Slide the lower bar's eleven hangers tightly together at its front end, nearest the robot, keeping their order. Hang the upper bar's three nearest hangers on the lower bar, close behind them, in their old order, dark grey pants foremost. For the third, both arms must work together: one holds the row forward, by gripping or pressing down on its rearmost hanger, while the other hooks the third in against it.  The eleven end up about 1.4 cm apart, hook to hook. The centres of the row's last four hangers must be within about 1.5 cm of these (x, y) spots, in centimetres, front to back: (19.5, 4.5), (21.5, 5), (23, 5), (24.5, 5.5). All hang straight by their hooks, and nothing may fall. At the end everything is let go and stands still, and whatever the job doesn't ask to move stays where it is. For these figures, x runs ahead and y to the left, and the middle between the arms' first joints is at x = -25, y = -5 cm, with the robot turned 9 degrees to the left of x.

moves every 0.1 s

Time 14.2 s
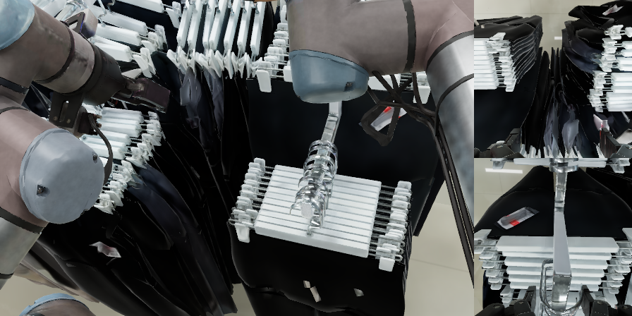C551 R522621403518582554405500530054 L440626381517588545406501534088

R507481501501503500490
R506485501
R509489499
R511491497
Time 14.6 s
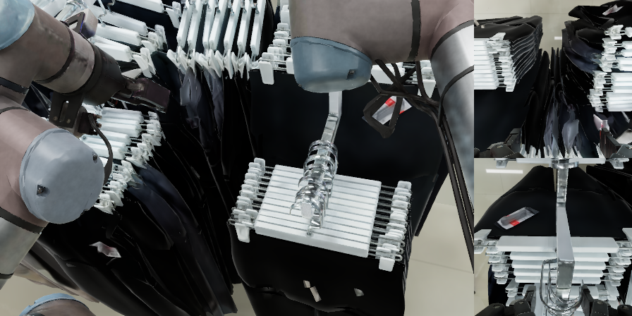C551 R524617403519582554405500532054 L440626381517588545406501534088

R518491494
R523490492
R534492487
R543496484
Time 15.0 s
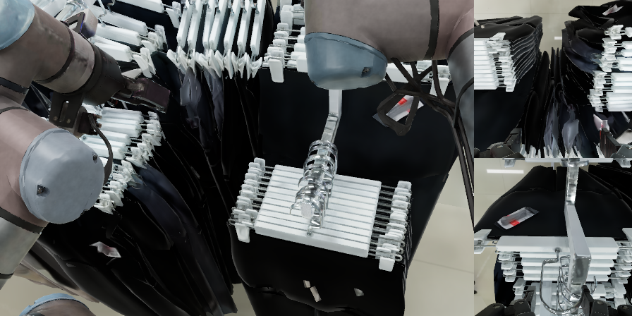C551 R529616401519582554405500532054 L440626381517588545406501534088

R557498478
R569499473
R578500470
R584500467
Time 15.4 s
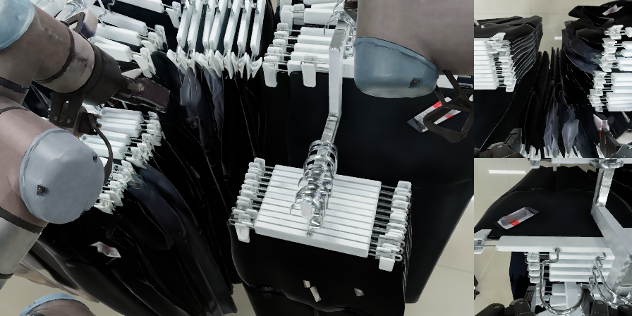C551 R545617396519582554405500532054 L440626381517588545406501534088

R584501466
R582503466
R569509467
R557516468
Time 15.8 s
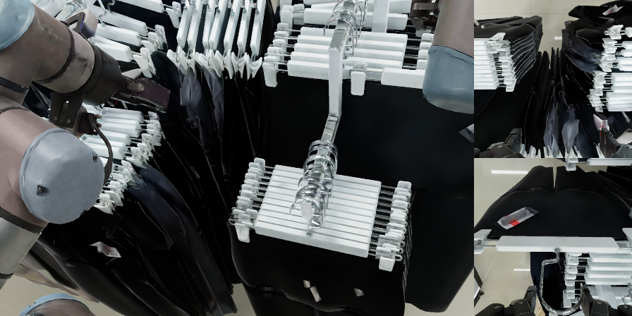C551 R563618389519582554405500532054 L440626381517588545406501534088

R537529467
R520541467
R504556464
R493567462
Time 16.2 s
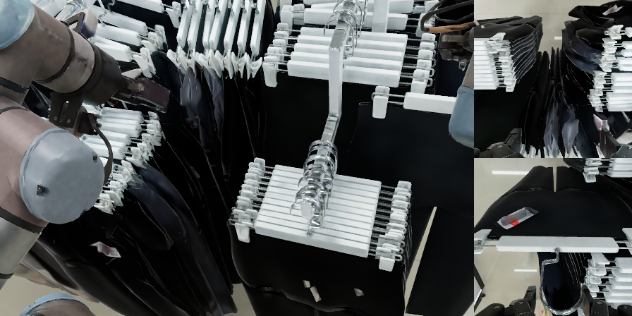C551 R571628380519582554405500532054 L440626381517588545406501534088

R485570463
R481569465
R473558473
R466548481
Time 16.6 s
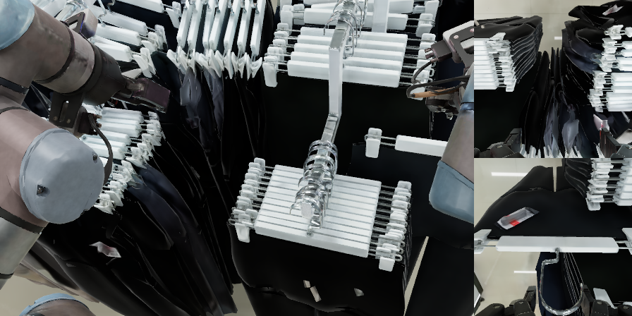C551 R567645372519582554405500532054 L440626381517588545406501534088

R452533494
R440521505
R427512514
R419506520
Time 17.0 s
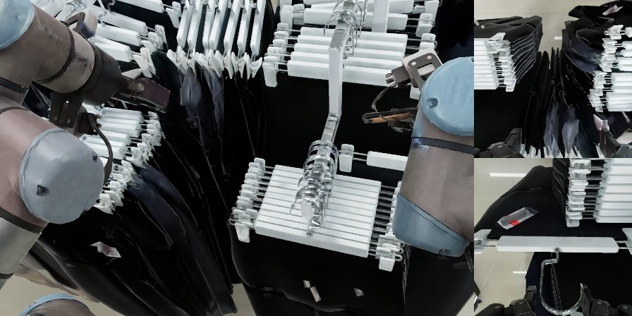C551 R553652372519582554405500532054 L440626381517588545406501534088

R417503522
R419500524
R431498520
R443498517
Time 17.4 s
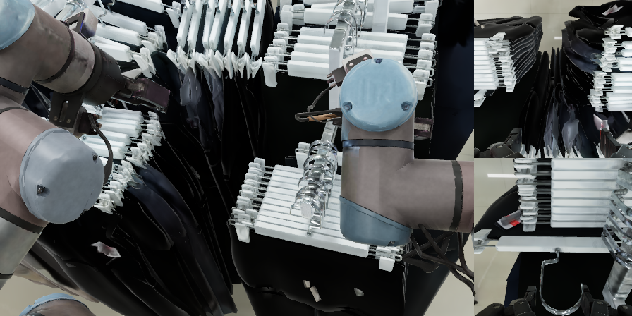C551 R534653377519582554405500532054 L440626381517588545406501534088

R462497512
R477497508
R488497505
R494497503
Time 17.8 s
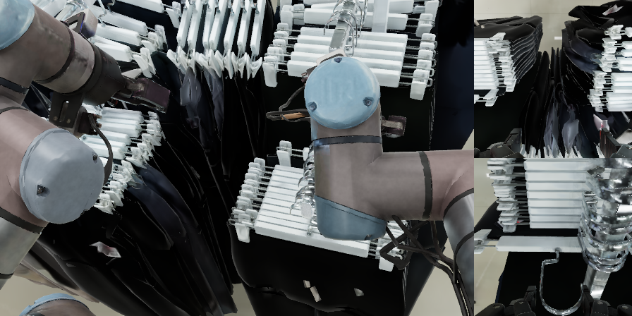C551 R527653379519582554405500532054 L440626381517588545406501534088

R497497502
R499497501
R500497500
R501498500
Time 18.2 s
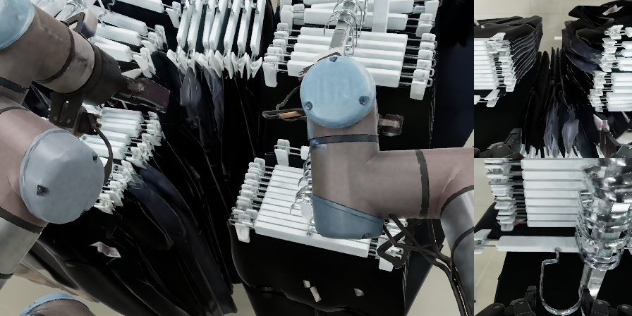C551 R526652379519582554405500532054 L440626381517588545406501534088

hold
hold
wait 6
R494502502
R488502504
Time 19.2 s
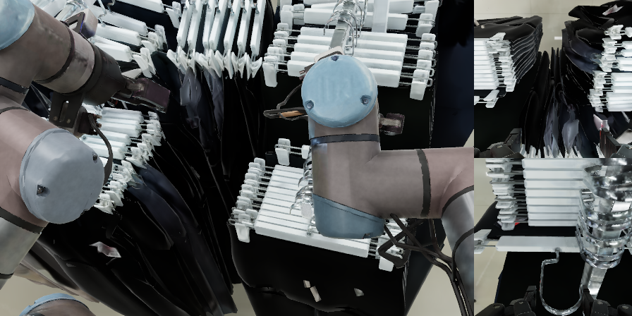C551 R526652379519582555405500532054 L440626381517588545406501534088

R481503506
R476503509
R475503510
R475502510
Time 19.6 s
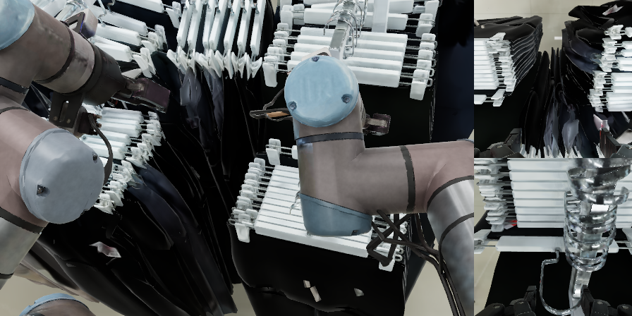C551 R521653381519582554405500532054 L440626381517588545406501534088

R480503508
R484502507
R488506505
R490510504
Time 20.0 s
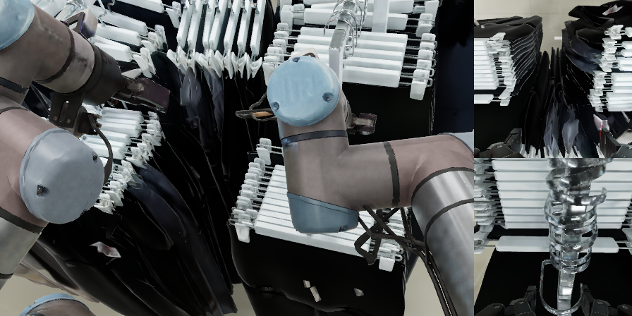C551 R517654382519582554405500532054 L440626381517588545406501534088

R492514504
R493517503
R495520502
R496519502
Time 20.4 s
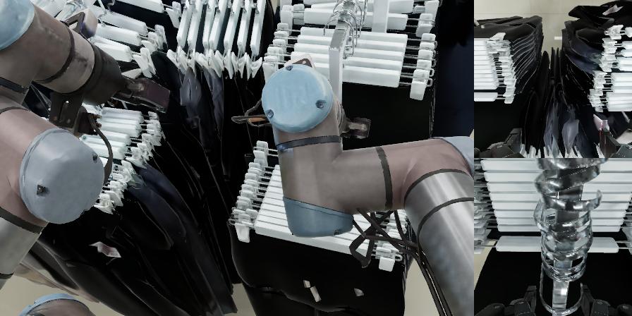C551 R516656383519582555405500532054 L440626381517588545406501534088

R496516499
R497512497
R497508496
R497506495
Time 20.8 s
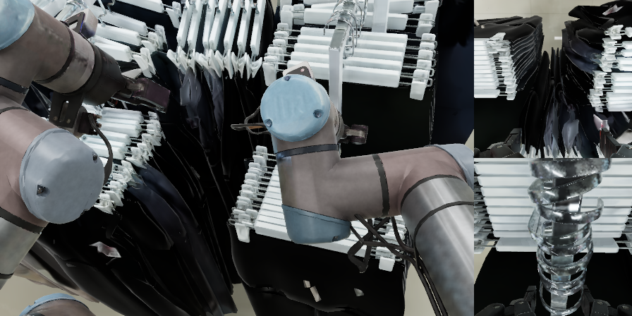C551 R515660383519582555405500532054 L440626381517588545406501534088

R498503496500501500516
R498501497500501500516
R499500498500501500516
R499500499500500500516
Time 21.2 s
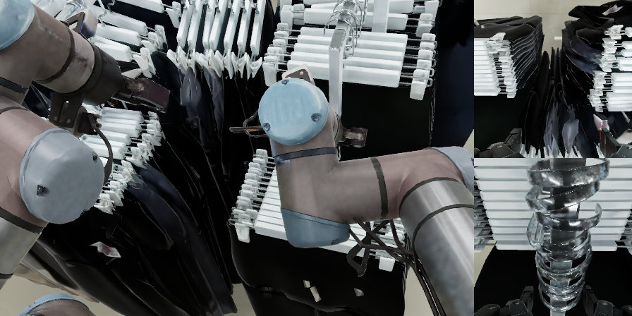C551 R514660382519582554406500533066 L440626381517588545406501534088

R500501499500500500510
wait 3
R499488499
R499475499
R499452499
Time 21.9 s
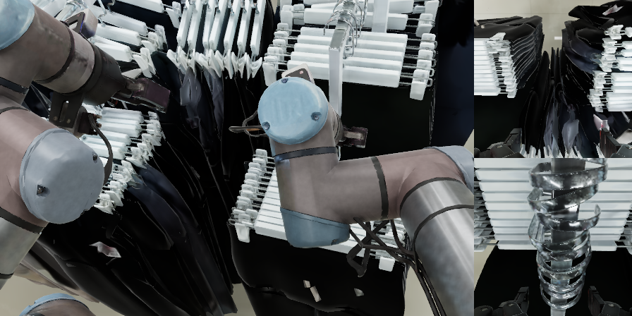C551 R514659381519582554406500533070 L440626381517588545406501534088

R499432499
R500417502
R502407504
R503404507
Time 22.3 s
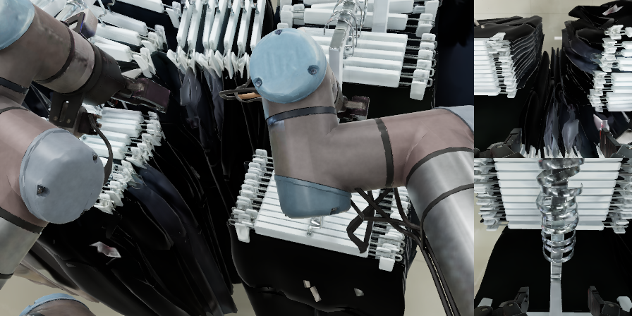C551 R514641382519582554406500533070 L440626381517588545406501534088

R504404509
R507417517
R509430524
R514454539
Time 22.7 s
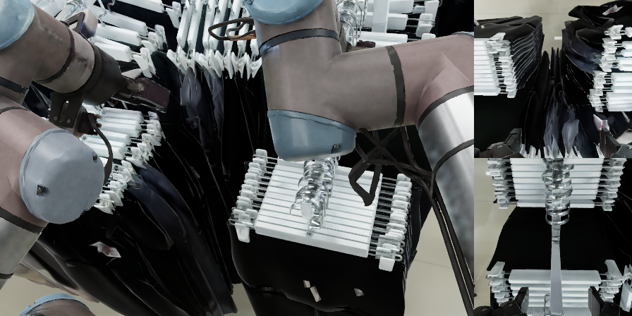C551 R515620386519582555406500533070 L440626381517588545406501534088

R518471552
R519485553
R518494551
R514499537
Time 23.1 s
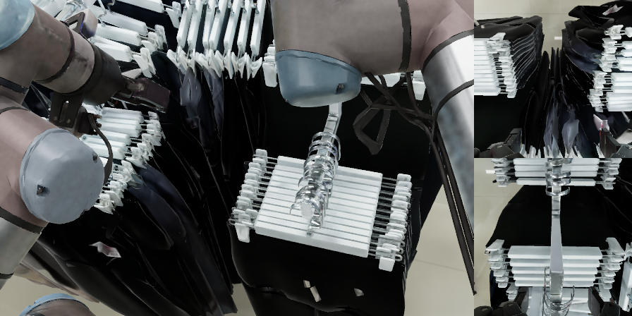C551 R520615397519582554406500533070 L440626381517588545406501534088

R509500524
R505500514
R503500507
R501500504
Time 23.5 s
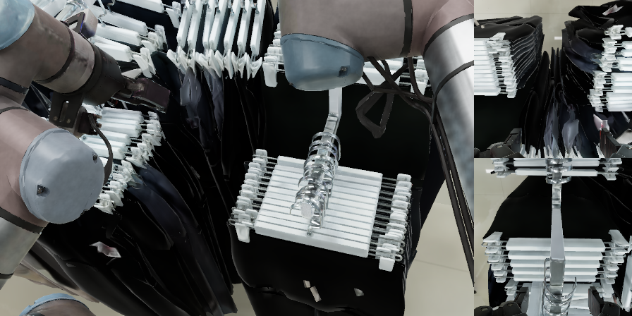C551 R521615402519582554406500533070 L440626381517588545406501534088

R501500503
hold
hold
hold
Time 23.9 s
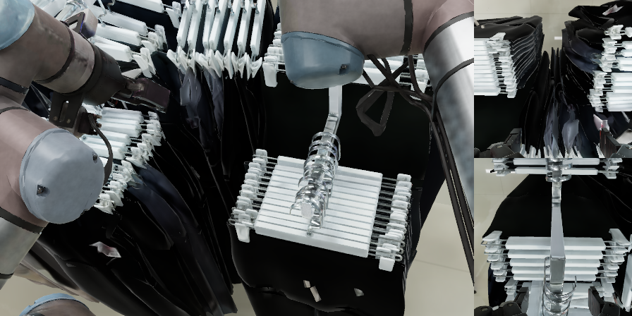C551 R521615402519582554406500533070 L440626381517588545406501534088

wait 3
R501505503
R502511506
R504519512
R506526515
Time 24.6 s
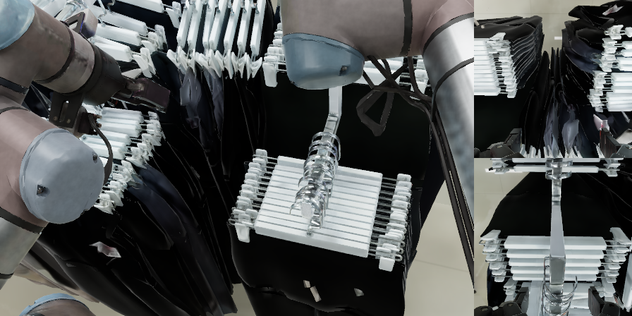C551 R522617404519582555406500533070 L440626381517588545406501534088

R506527516
R506526516
R505522513
R504518510
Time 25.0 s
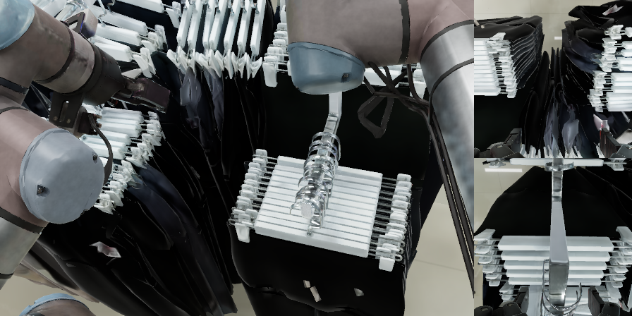C551 R523622407519582555406500533070 L440626381517588545406501534088

R503513507
R501508504
R501505502499500500474
R500503501499500500474
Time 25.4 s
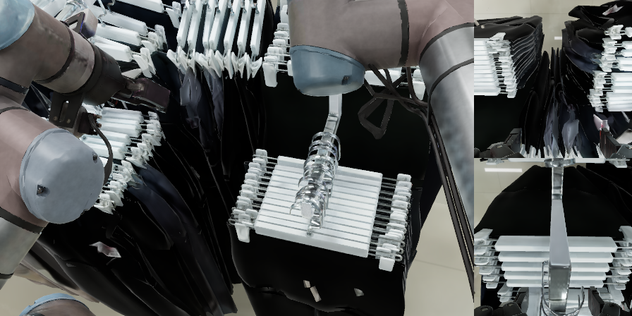C551 R524624409519582555406500533070 L440626381517588545406501534088

R500502500499500500474
hold
R500501500500500500487
R499501500500500500490
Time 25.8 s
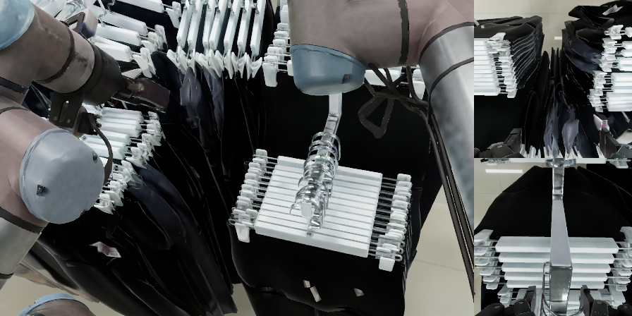C551 R524625409519582554406500533054 L440626381517588545406501534088

R499501500500500500490
R499501500500500500490
R500496499
R501491499
R503484498
R505477498
R507475498
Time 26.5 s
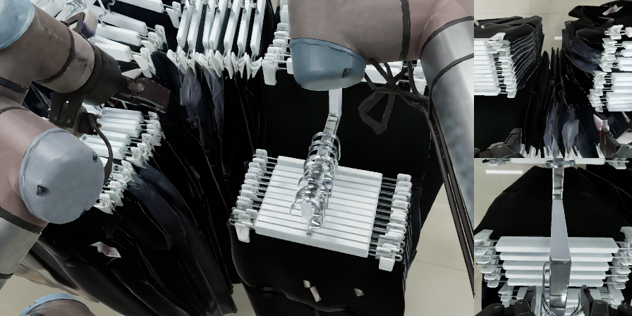C551 R524623409519582554406500533054 L440626381517588545406501534088

R508475498
R507479497
R506483497
R509487496
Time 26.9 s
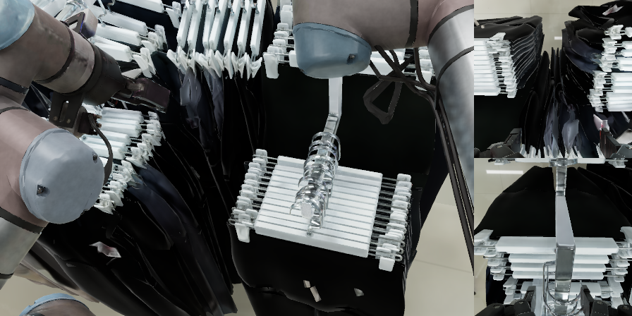C551 R525618408519582553406500533054 L440626381517588545406501534088

R512489496
R519490493
R524490491
R535492486
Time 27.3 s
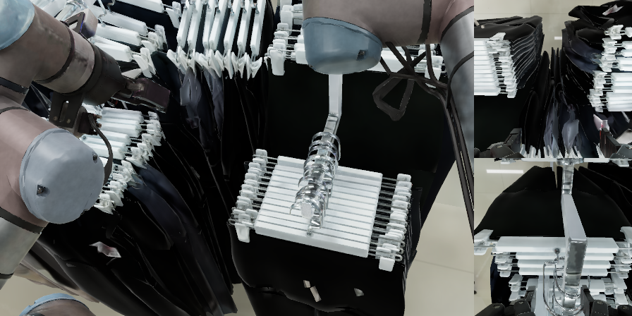C551 R529616407519582554406500533054 L440626381517588545406501534088

R543496482
R557498475
R569500470
R578500466
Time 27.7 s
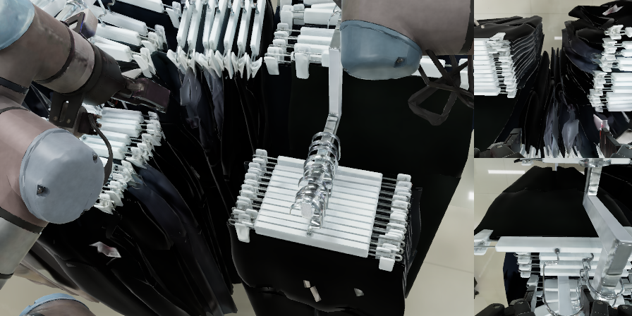C551 R542616402519582554406500533054 L440626381517588545406501534088

R584501463
R584502462
R582503462
R569510463
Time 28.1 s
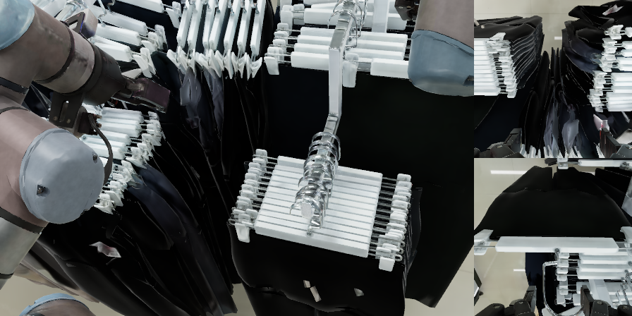C551 R562617394519582554406500533054 L440626381517588545406501534088

R557517464
R536530464
R520542464
R504556462
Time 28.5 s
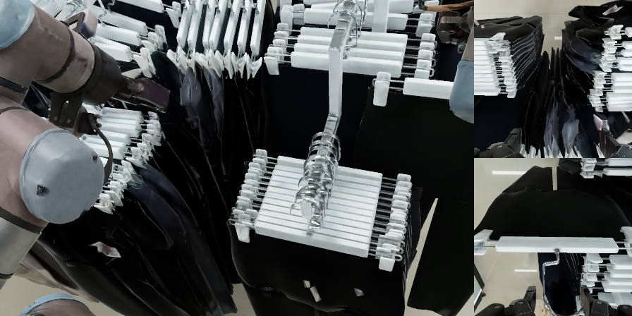C551 R572624385519582554406500533054 L440626381517588545406501534088

R493567460
R486570461
R481570463
R473559471
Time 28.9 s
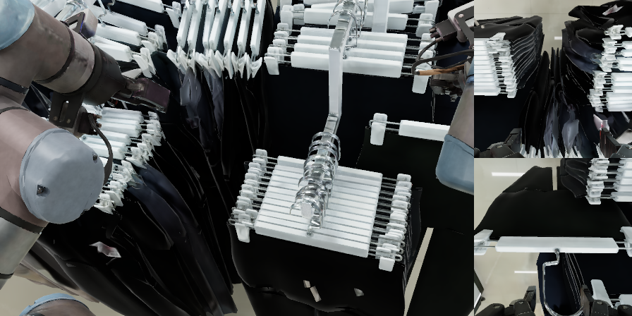C551 R569641376519582554406500533054 L440626381517588545406501534088

R466549480
R452534493
R441522504
R429512513
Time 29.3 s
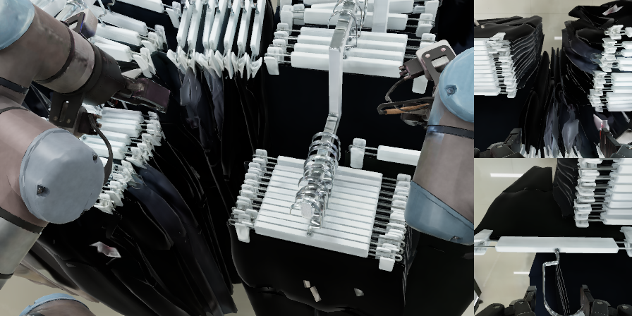C551 R558651374519582554406500533054 L440626381517588545406501534088

R420507520
R418504522
R419500523
R432499520
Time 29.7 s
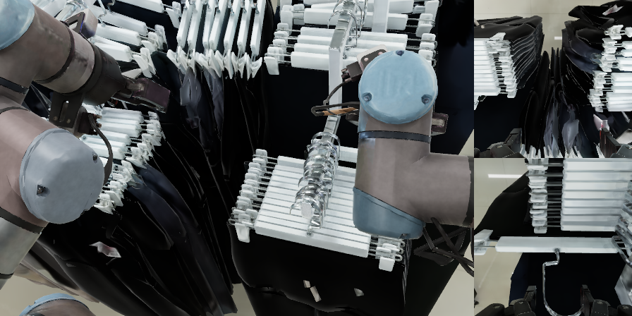C551 R541653378519582554406500533054 L440626381517588545406501534088

R444499517
R463498511
R478498507
R489498504
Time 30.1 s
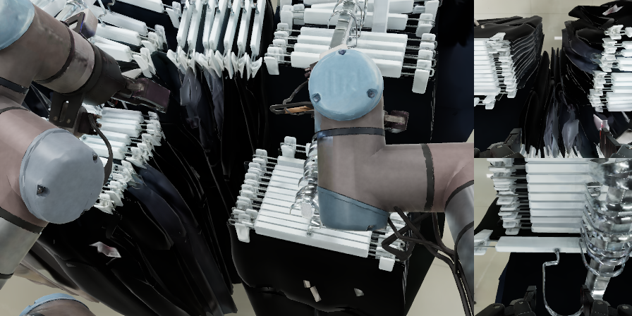C551 R528653381519582554406500533054 L440626381517588545406501534088

R495497502
R498497502
R500497501
R501498501
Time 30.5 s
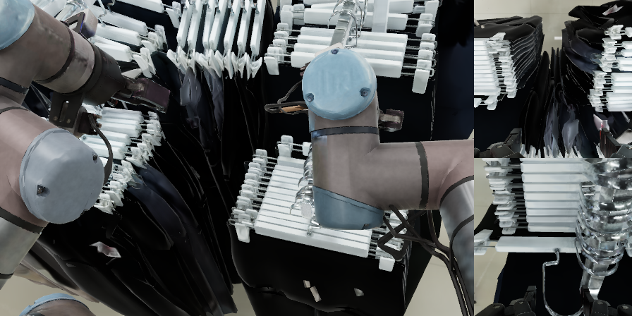C551 R527653382519582554406500533054 L440626381517588545406501534088

hold
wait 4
R495501501
R488501503
R481502506
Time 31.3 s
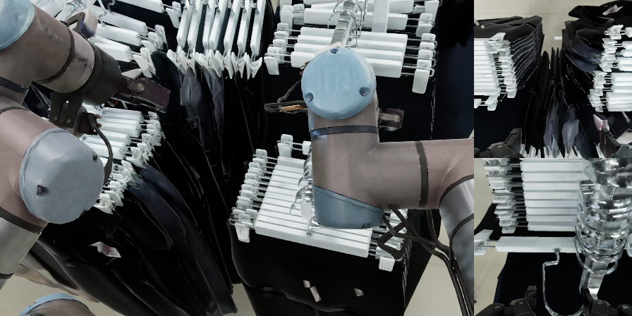C551 R527652382519582554406500533054 L440626381517588545406501534088

R475503508
R474503509
R474503509
R479503507
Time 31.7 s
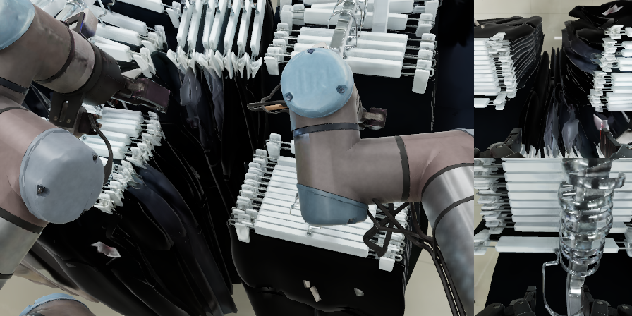C551 R521653384519582554406500533054 L440626381517588545406501534088

R483503506
R487507504
R490510503
R492514503
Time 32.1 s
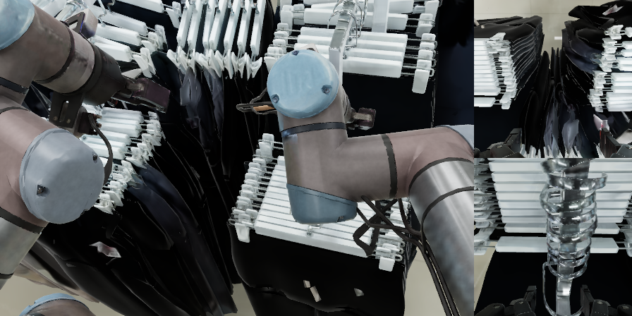C551 R518654386519582554406500533054 L440626381517588545406501534088

R493518502
R494520501
R495520501
R496516498
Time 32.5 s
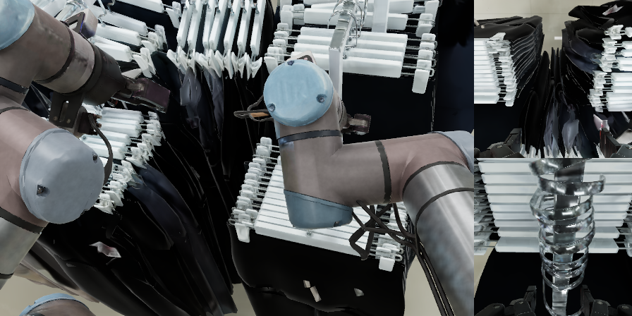C551 R516658386519582554406500533054 L440626381517588545406501534087

R496513496
R496509494
R496506494
R497504495500500500516
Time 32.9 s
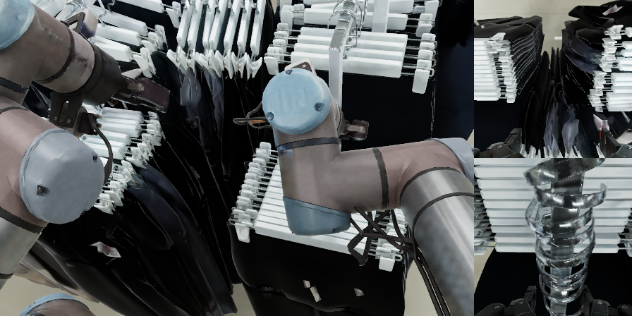C551 R516661385519582554406500533054 L440626381517588545406501534087

R498502496500500500516
R499501497500500500516
R499501498500500500516
R499501498500500500510
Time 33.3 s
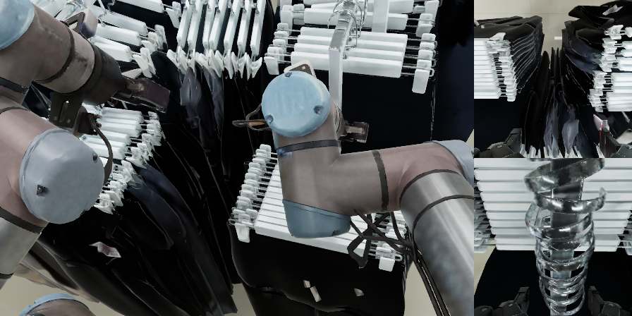C551 R515661385519582554406500533070 L440626381517588545406501534087

R499501499
hold
hold
R500489499 L507505500501502498460
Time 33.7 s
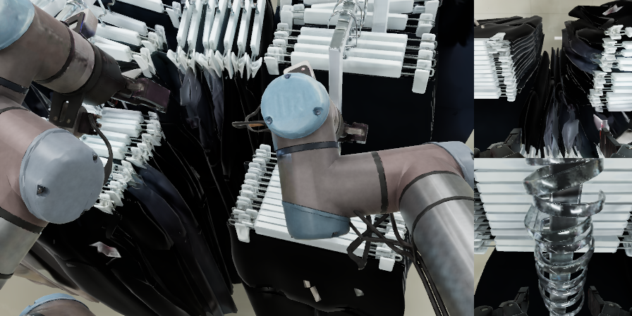C551 R515661384519582554406500533070 L440626381517588545406501534087

R499478498 L514509501502505496460
R499458497 L528518501505510492460
R499440497 L540525502507515489490
R499426498 L554535502510520485460
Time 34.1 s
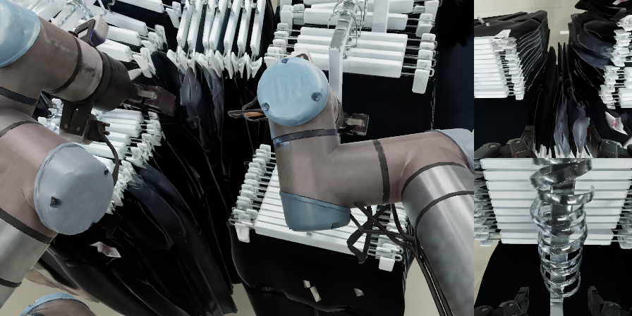C551 R515653384519582554406500533070 L446630381525585546409505540055

R500417499 L565542502511524483460
R501412501 L572547502513526480460
R501409502 L577550502514528479460
R503417508 L579552501514529479460
